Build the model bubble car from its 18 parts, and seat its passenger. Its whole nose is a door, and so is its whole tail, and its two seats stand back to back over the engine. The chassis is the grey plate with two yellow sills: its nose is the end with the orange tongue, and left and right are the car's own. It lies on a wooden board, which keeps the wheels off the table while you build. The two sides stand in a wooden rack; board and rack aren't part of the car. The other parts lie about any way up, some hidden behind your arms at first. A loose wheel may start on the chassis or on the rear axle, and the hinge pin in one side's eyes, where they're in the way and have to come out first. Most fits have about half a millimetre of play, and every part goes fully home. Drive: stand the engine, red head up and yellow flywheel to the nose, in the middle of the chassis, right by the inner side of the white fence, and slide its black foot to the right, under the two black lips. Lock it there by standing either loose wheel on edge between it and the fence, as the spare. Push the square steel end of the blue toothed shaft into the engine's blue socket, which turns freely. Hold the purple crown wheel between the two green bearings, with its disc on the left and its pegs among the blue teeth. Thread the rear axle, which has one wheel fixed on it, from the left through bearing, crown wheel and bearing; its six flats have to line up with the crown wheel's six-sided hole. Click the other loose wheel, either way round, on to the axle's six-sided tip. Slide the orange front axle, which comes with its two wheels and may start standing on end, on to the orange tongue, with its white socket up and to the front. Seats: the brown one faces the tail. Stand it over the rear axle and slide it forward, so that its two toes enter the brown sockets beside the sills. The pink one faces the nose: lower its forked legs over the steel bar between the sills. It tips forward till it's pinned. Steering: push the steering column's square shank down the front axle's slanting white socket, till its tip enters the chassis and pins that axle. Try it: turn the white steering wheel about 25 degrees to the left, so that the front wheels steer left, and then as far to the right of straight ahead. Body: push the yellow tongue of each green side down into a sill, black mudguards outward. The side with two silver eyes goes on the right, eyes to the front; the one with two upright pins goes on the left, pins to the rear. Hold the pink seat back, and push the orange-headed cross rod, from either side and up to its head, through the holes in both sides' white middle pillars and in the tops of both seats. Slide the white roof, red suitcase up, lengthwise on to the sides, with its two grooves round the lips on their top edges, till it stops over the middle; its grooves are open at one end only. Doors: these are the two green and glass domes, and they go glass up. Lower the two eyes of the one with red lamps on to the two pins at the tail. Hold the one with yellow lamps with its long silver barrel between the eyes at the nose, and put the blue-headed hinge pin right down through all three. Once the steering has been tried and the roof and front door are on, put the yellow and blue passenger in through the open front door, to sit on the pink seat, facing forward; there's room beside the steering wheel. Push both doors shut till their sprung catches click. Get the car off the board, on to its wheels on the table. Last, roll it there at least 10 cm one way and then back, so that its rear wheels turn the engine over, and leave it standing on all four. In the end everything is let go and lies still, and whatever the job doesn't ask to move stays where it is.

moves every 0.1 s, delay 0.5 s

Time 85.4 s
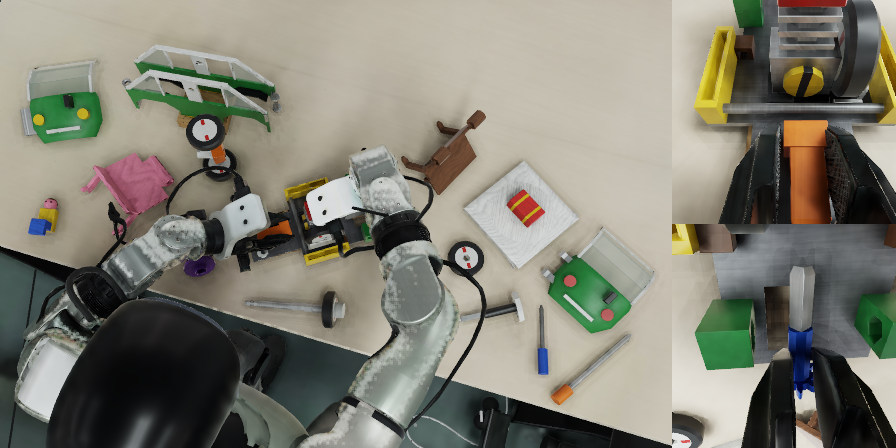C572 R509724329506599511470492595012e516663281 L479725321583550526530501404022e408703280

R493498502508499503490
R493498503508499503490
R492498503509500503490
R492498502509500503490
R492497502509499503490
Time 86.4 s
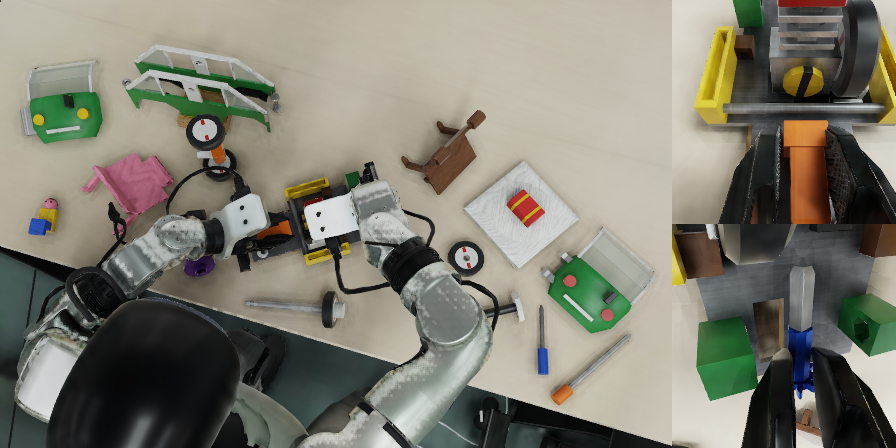C572 R508724330502594534472468591012e524662276 L479725321583550526530501404022e408703280

R492500498504499503490
R491500496
R492500496497499501490
R493501497494499500490
R494501498492499499490
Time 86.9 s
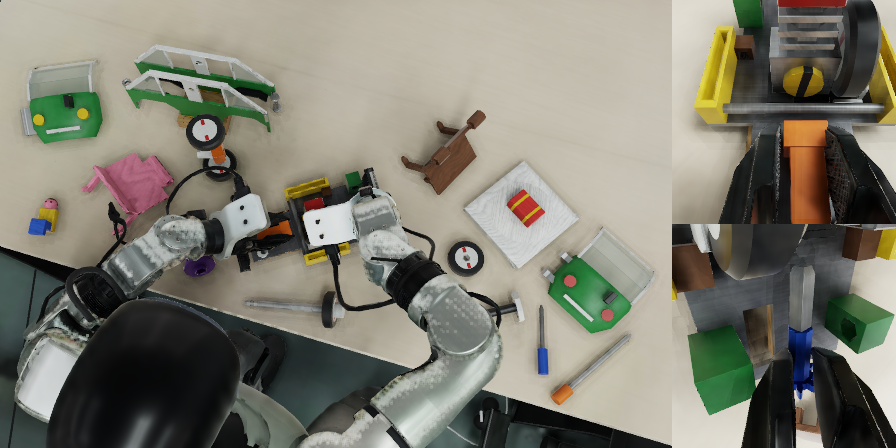C572 R507723331499589546473456586012e527662273 L479725321583550526530501404022e408703280

R494500498492499499490
R495500499493500499490
R495499499493500499490
R495499500493500499490
R496498500493499499490
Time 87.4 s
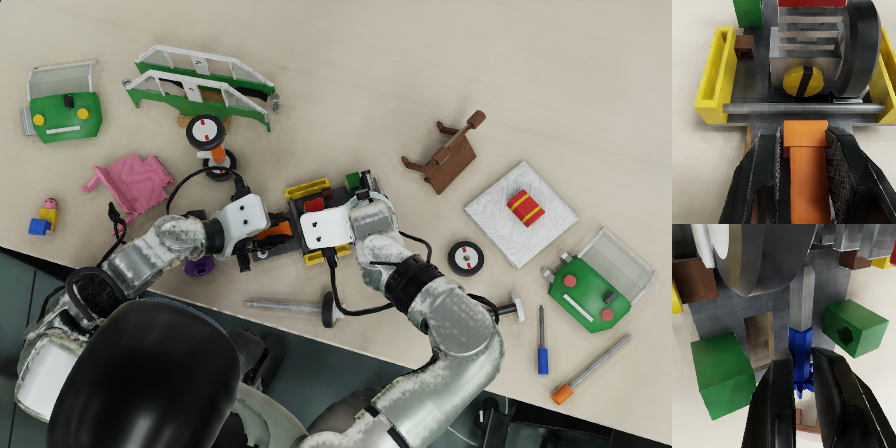C572 R506723330500589545473456586012e527662273 L479725321583550526529501404022e408703280

R496498501493499499490
R496497501493500499490
R496497502494500500490
R496497501494500500490
R496498501494500499490
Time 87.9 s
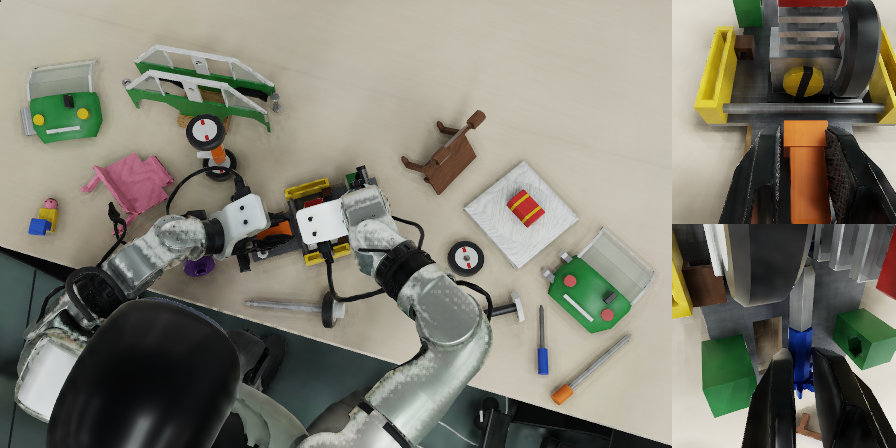C572 R505724329503594534472468590012e524662276 L479725321583550526529501404022e408703280

R495498501495500499490
R495499501495500500490
R495499501495499500490
R494499501500499501490
R494499501504499503490
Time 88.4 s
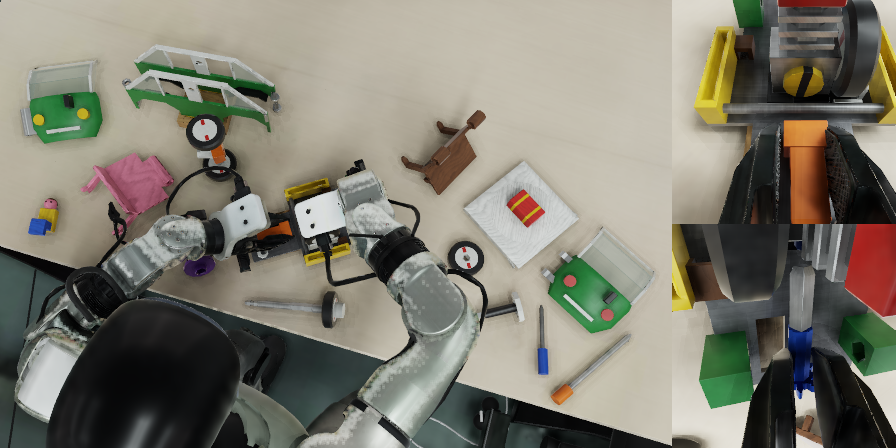C572 R505724329506597524471479593012e520662279 L479725321583550526529501404022e408703280

R494499500507499504490
R495499500507500504490
R494499501508500503490
R494499501508499503490
R495499501508499503490
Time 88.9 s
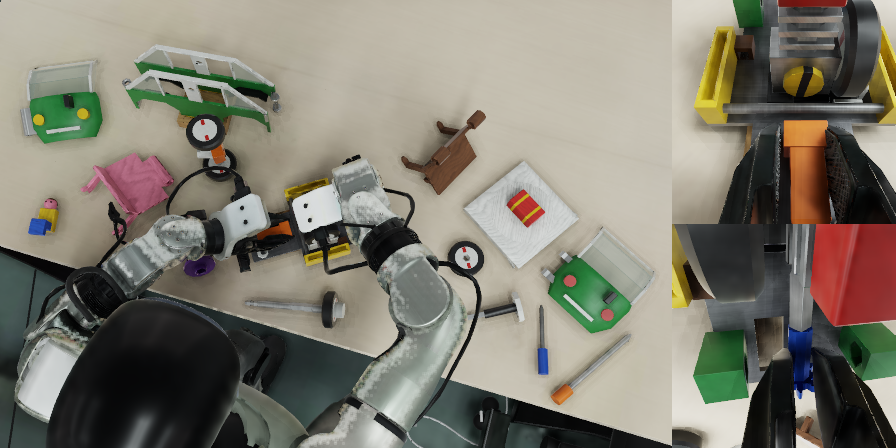C572 R505724329508598519470484594012e518662280 L479725321583550526529501404022e408703280

R494499501508499504490
R494499501508499504490
R494499501508499503490
R494499501507499503490
R494499500507499503490
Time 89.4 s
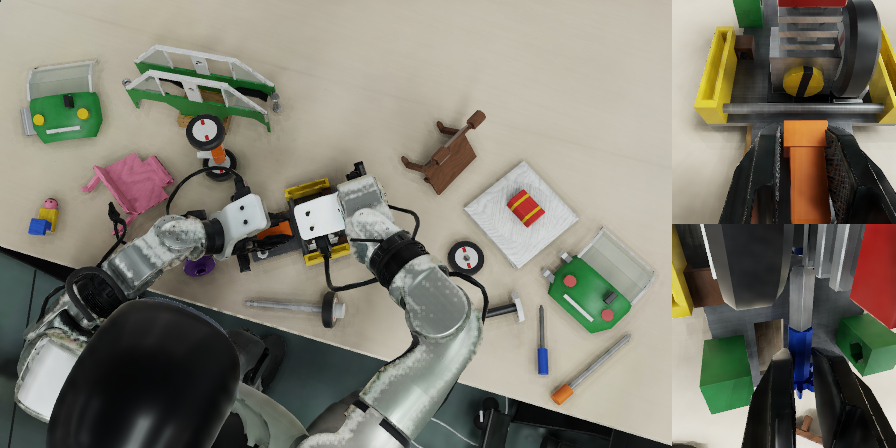C572 R505724329504596529472473592012e522661278 L479725321583550526529501404022e408703280

R494499500506499503490
R494499499506499503490
R494500499506499504490e507509492
R495500499506499504490e507510492
R495500498506499503490
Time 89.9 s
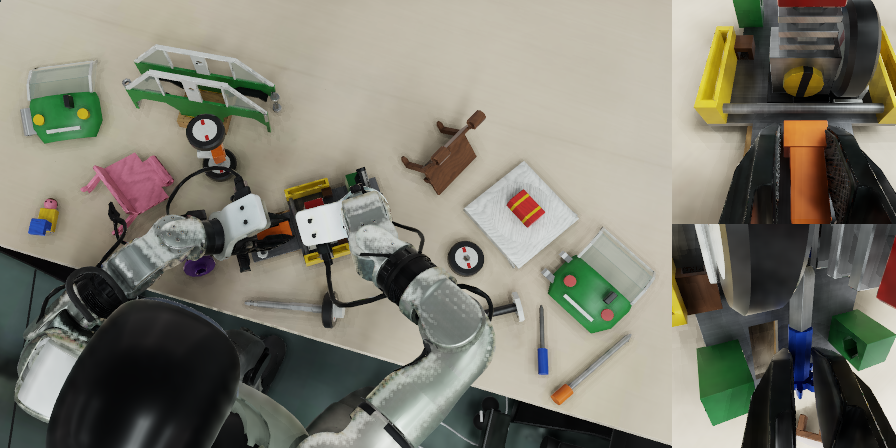C572 R505724330501591540473461588012e525662275 L479725321583550526529501404022e408703280

R495500497506499503490
R495501497506499503490
R495502497505499503490
R495503496505499503490
R495503496504499503490
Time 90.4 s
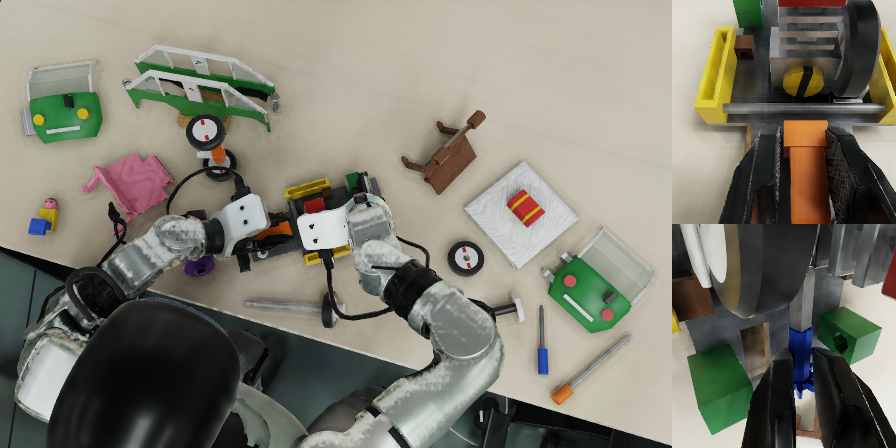C572 R505723330497586551474450583012e528665272 L479725321583550526529501404022e408703280

R495503495504499504490
R495504495504499504490
R495504495505499504490
R495504495505500503490
R495505494504500503490
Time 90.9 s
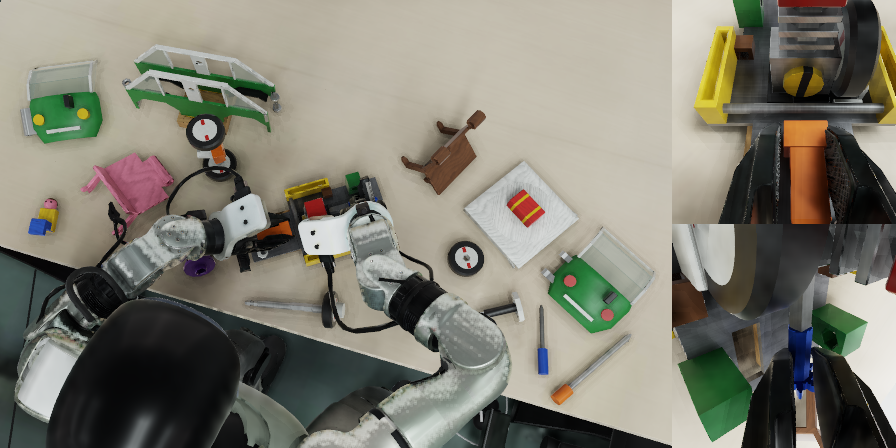C572 R504722331495580560475441577012e530666269 L479725321583550526529501404022e408703280

R495505494504499503490
R495506494504499504490
R495506494504499504490
R495507493498500502490
R496508492492500500490
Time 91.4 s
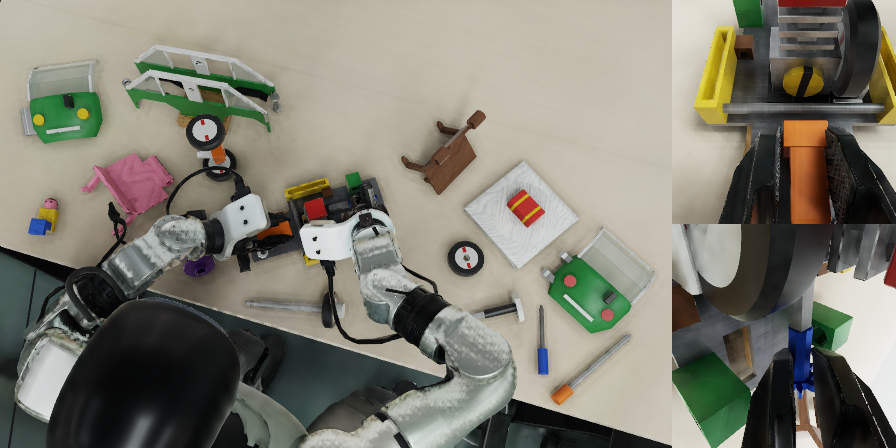C572 R504721332492572569478431569012e532668267 L479725321583550526529501404022e408703280

R496509492489500499490
R496509493489500499490
R496508493489500499490
R496508493489500499490
R495507494489499499490
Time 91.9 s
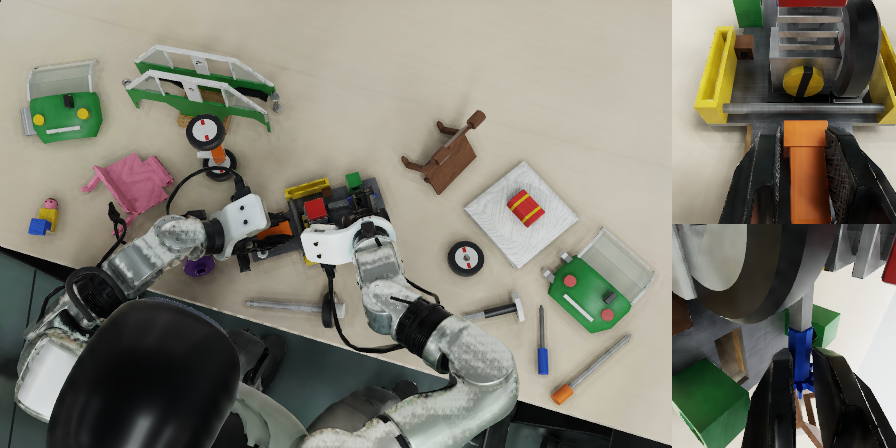C572 R504720332490566575479425563012e532670265 L479725321583550526529501404022e408703280

R495506494489499499490
R495506494489499500490
R495505495490500500490
R495504495493500500490
R495503496495500501490
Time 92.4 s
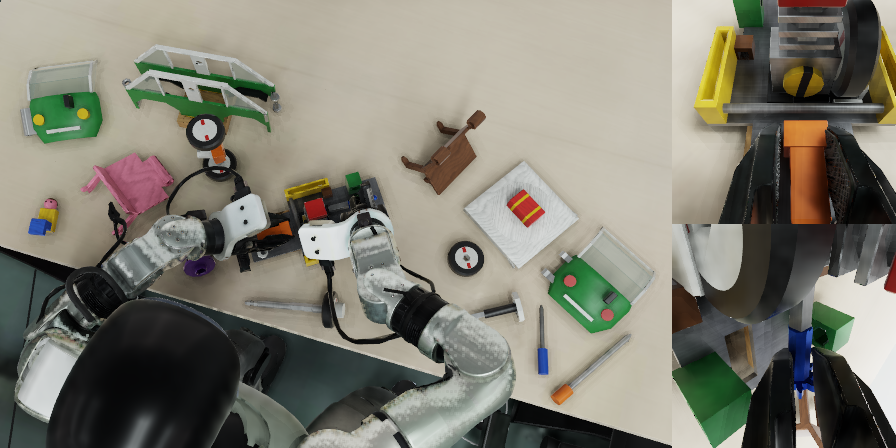C572 R504721331494574567477434571012e531668268 L479725321583550526529501404022e408703280

R495503496497499501490
R495503496
R495503496
R495503497
R495502497
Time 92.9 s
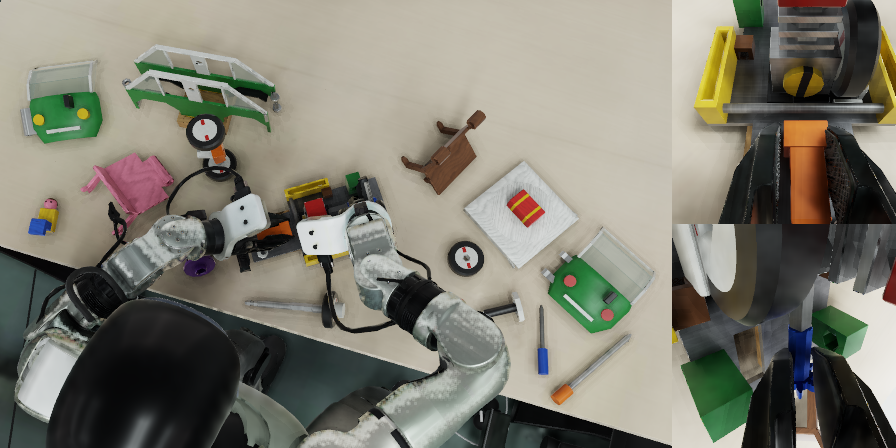C572 R504722331496581558475443578012e529666270 L479725321583550526529501404022e408703280

R496502497
R497502497
R498502498
R498502498
R499502499
R500502499
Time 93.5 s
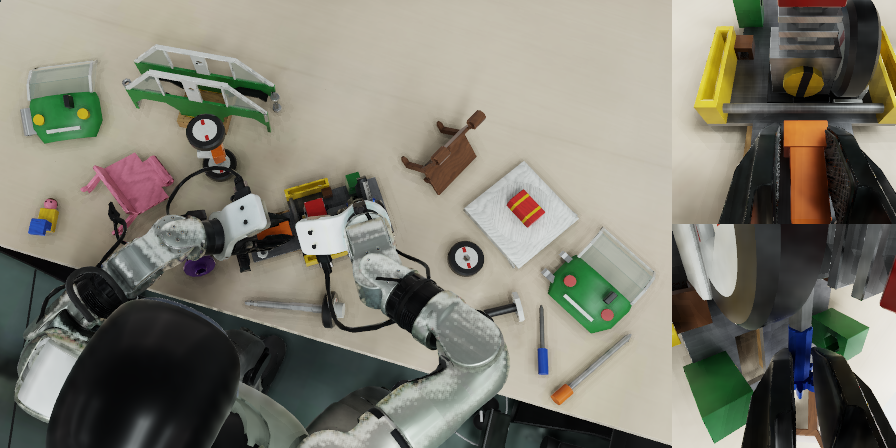C572 R504722330496582557475444579012e529666270 L479725321583550526529501404022e408703280

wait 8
R500502499497500499490
R500502499494500498490
R500502499492501498490
R500501499492500498490
R500500499495500499490
hold
hold
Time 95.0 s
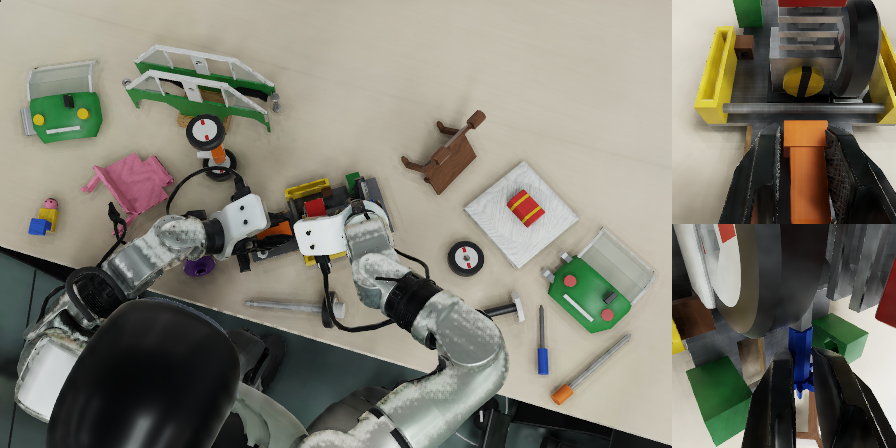C572 R503723330495583556475445580012e529666271 L479725321583550526529501404022e408703280

hold
R501500500
hold
R504500502
R507500502
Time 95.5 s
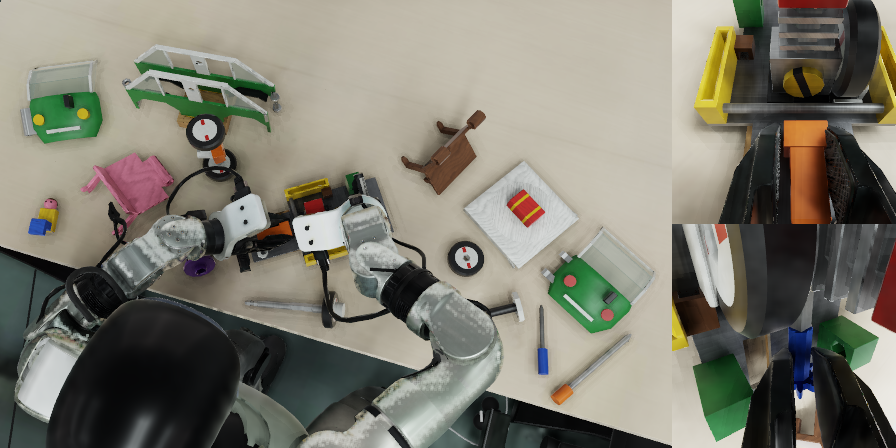C572 R503723330497587549474452584012e528665272 L479725321583550526529501404022e408703280

R508500503
R508500502
R507500502
R507500502
R507499502
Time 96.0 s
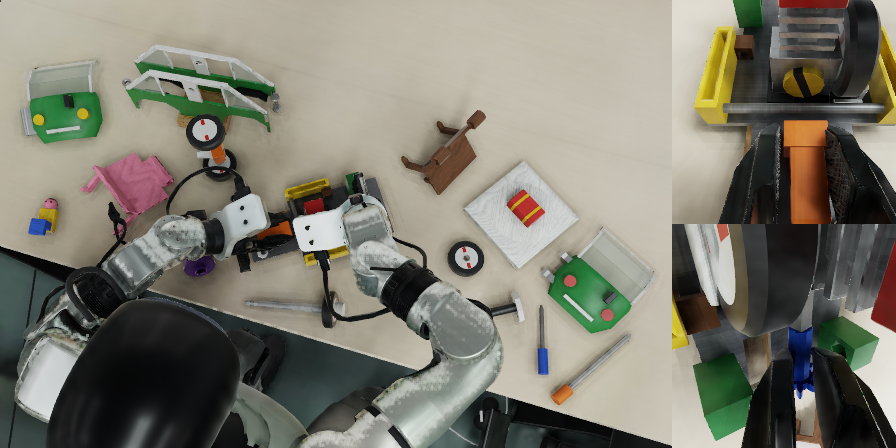C572 R503723330496588548473453584012e528665272 L479725321583550526529501404022e408703280

R507499502502502499490
R507500502502503499490
R506499502
R506499501
R504500500
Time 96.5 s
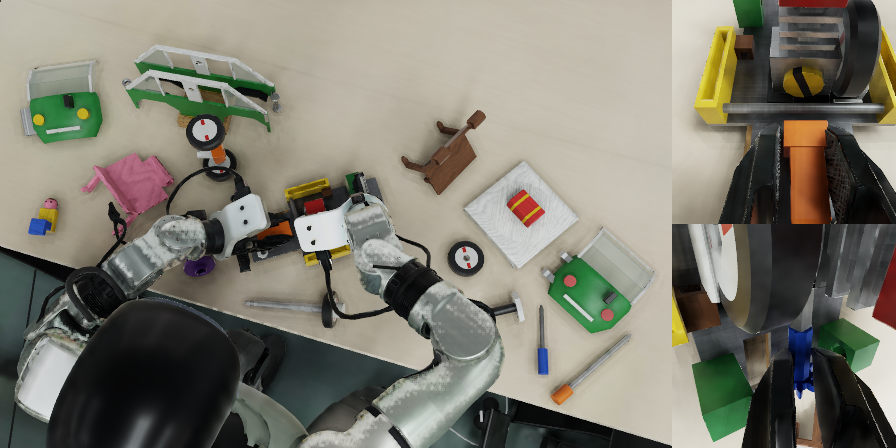C572 R503724330495588548472453584012e528665272 L479725321583550526529501404022e408703280

R503500500
R503500500
hold
hold
hold
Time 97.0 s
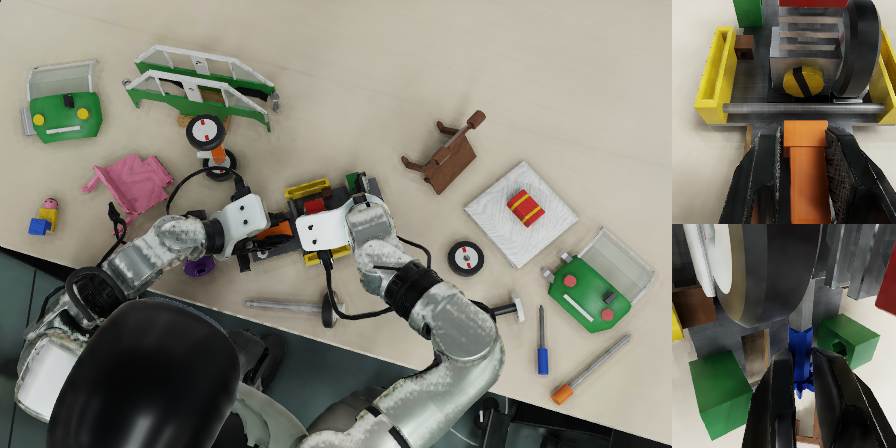C572 R504723330496587549473452584012e528665272 L479725321583550526529501404022e408703280

hold
R501500499501499501490
R501499499503498503490
R499499499502498503490
R495499500
R495500500497499500490
R495500499494499499490
R494500499493498499490
R494500499493498499490
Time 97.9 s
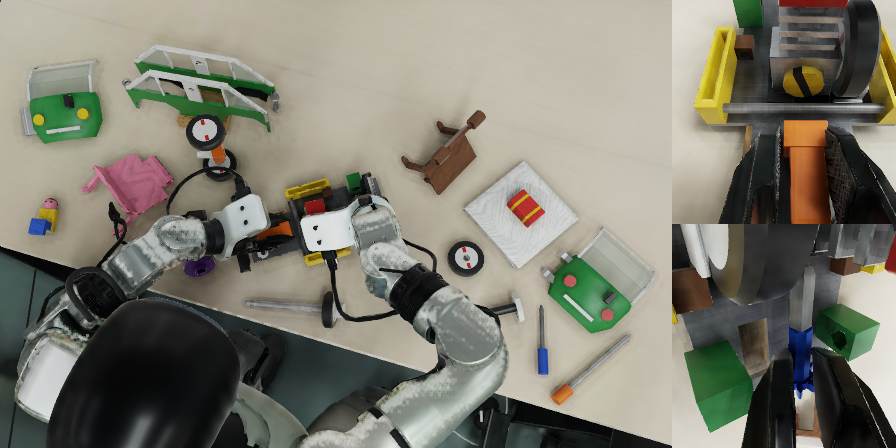C572 R505723330495586551474449582012e529665271 L479725320583550525529500404022e408704280

R494499500493498499490
R494499500493499499490
R494499500493499499490
R493498501493498500490
R493498501493498500490
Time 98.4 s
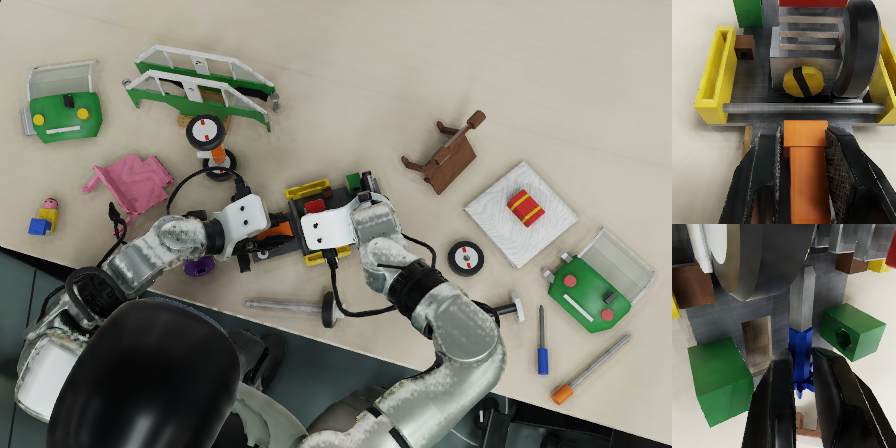C572 R506723330497589546474455585012e528664272 L479725320583550525529500404022e408704280

R493498502493498500490
R493498501494498499490
R493498501494498499490
R493498501493498499490
R493499501493497500490
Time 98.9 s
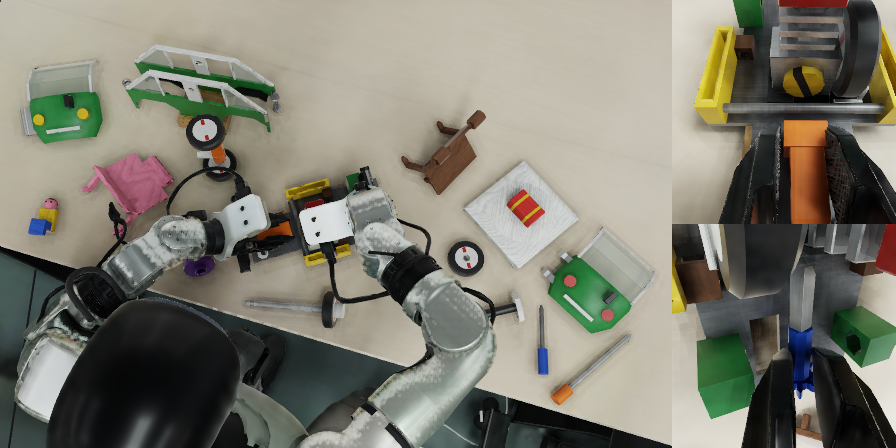C572 R506724329501593536473466590012e525663275 L479725320583550525529500404022e408704280

R493499501493497500490
R493499501494498500490
R493499500493498499490
R493499500493498499490
R492499500494498500490
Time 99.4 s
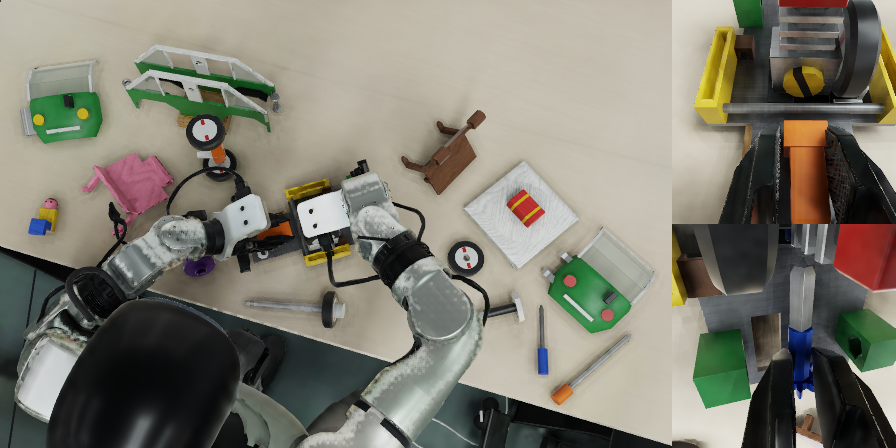C572 R506724329504597525472477593012e522663278 L479725320583550525529500404022e408704280

R493499500495498500490
R492500499495497500490
R492500500495497500490
R492499500495497500490
R492500499494498501490
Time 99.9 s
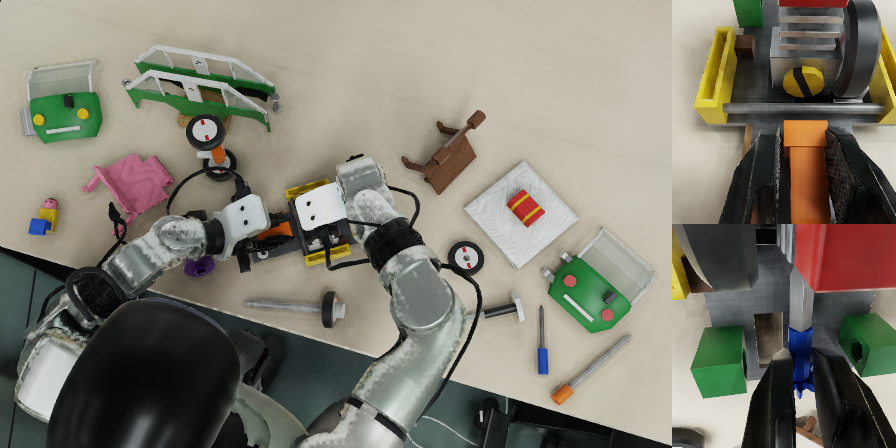C572 R506724329507599515472487595012e518663280 L479725320583550525529500404022e408704280

R492499500499497502490
R492499501504497503490
R491499501507497504490
R491499502508497504490
R491499503509497504490
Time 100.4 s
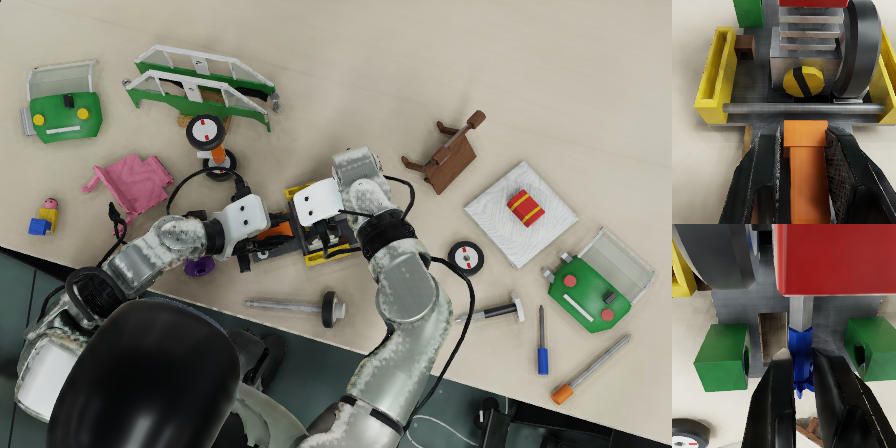C572 R506724329510599507472496596012e515664282 L479725320583550525529500404022e408704280

R490498503509497504490
R490498503509497503490
R490498503509497503490
R490498504509497504490
R490498504509497504490
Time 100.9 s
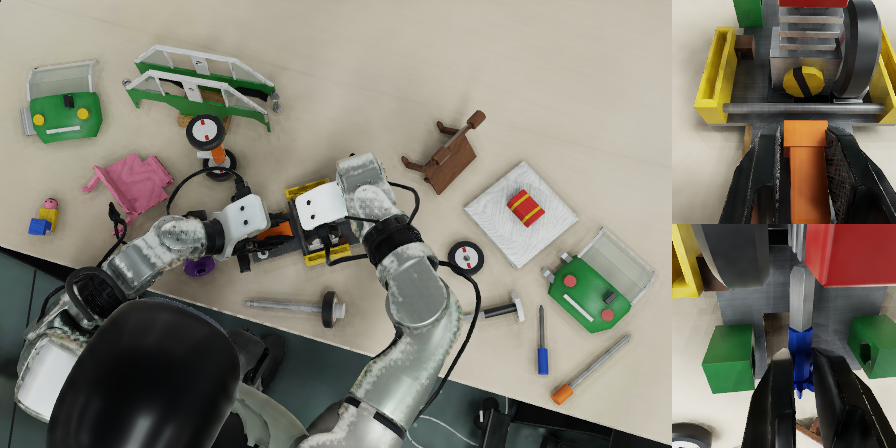C572 R506724328507599512472491596012e517663281 L479725320583550525529500404022e408704280

R490497504509497504490
R490497503509497504490
R490497503509496504490
R490497503508496504490
R490498503508497503490
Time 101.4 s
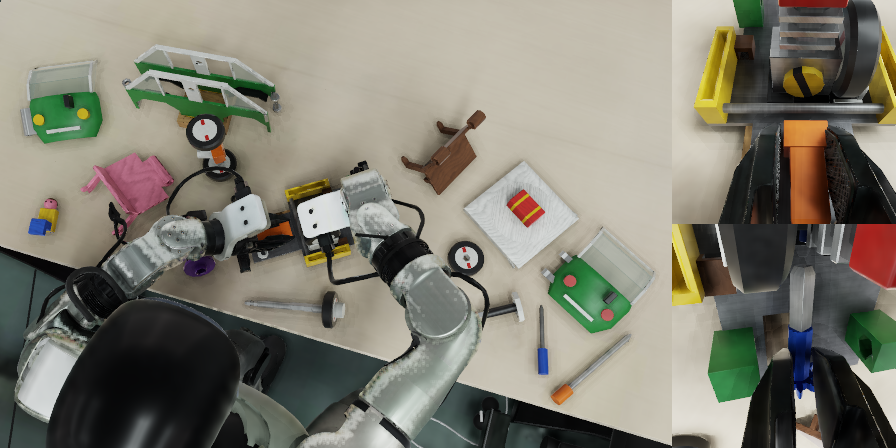C572 R506724328505597523473479594012e522662278 L479725320583550525529500404022e408704280

R490498502508497503490
R491498502508497503490
R491498501507497504490
R491498501507497504490
R491499501507497504490
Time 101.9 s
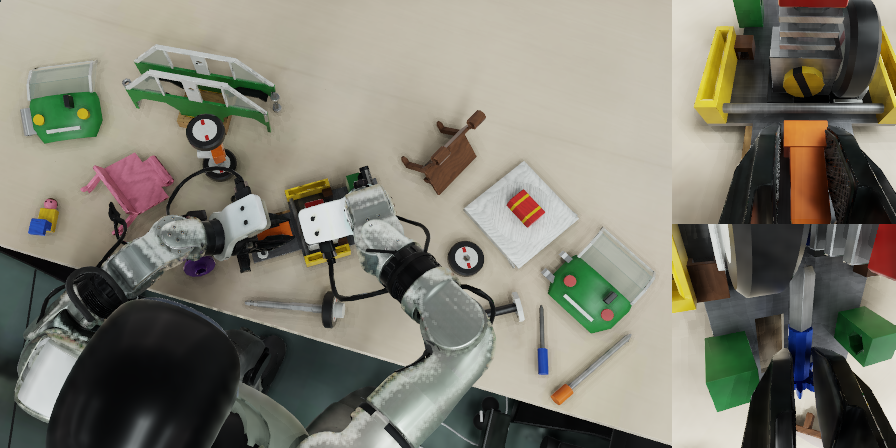C572 R506724329501594535473467590012e525663275 L479725320583550525529500404022e408704280

R491499501507497503490e505508494
R491499500507497503490
R492499500507497504490
R492499499507497504490
R492500499506498504490
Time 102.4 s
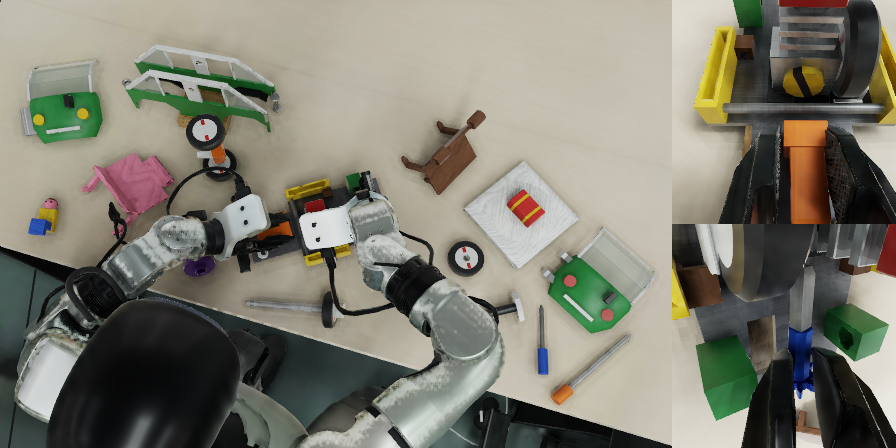C572 R505723329498589545474456586012e528664272 L479725320583550525529500404022e408704280

R492501499506498503490
R492501499506498503490
R492501498506497503490
R492502498506497504490
R492502498506498504490
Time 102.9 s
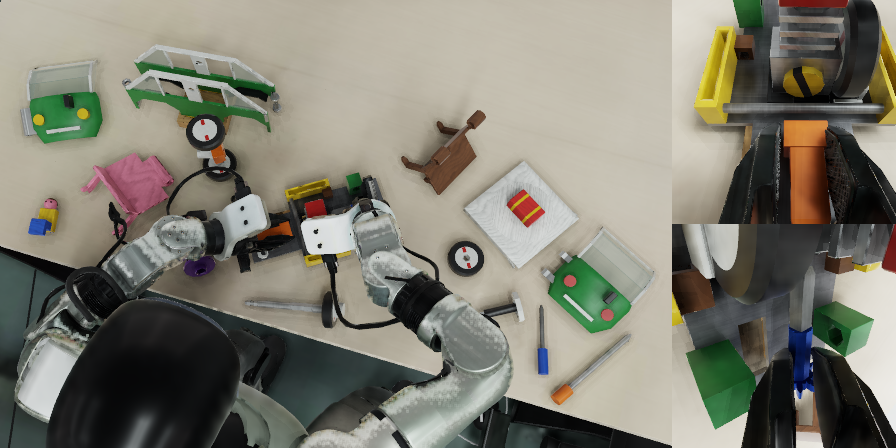C572 R505722330494583556476445580012e530666269 L479725320583550525529500404022e408704280

R492502498505498503490
R492503497505498503490
R492504497505497504490
R492504497505498504490
R492505496505498504490
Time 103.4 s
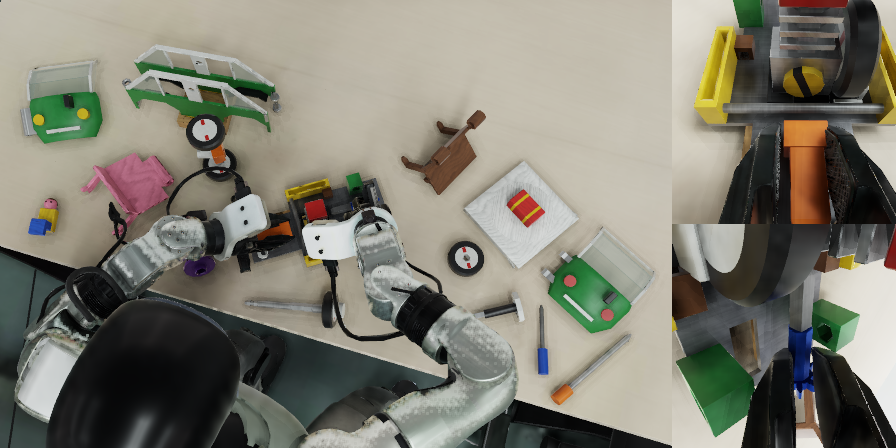C572 R505721331492576565477435573012e532668266 L479725320583550525529500404022e408704280

R492505496505498503490
R492505496505497503490
R492506496504498504490
R492506496504498504490
R492507495504498504490
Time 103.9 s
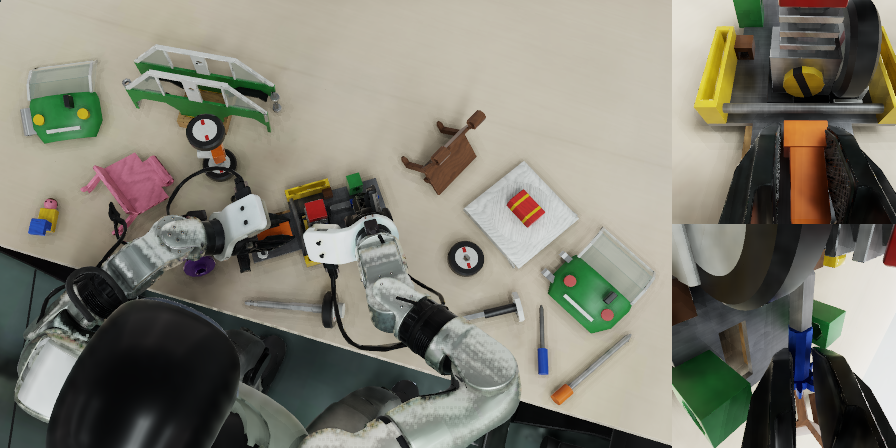C572 R505720331490567573480426564012e533670264 L479725320583550525529500404022e408704280

R492507495504498504490
R492508494504498504490
R492509494503498504490
R492510494503498504490
R492511494497498502490
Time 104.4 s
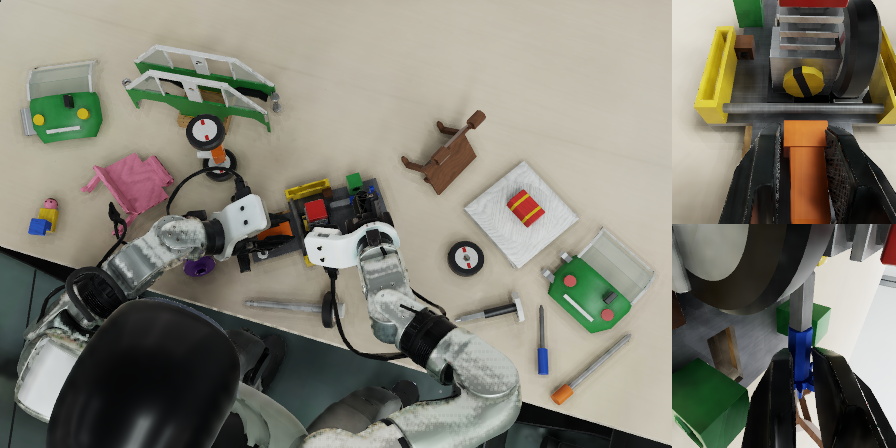C572 R504719332488557581482418555012e534673262 L479725320583550525529500404022e408704280

R492512493492497501490
R492513492488498500490
R492512492488498500490
R493512492488499500490
R492511492488498500490
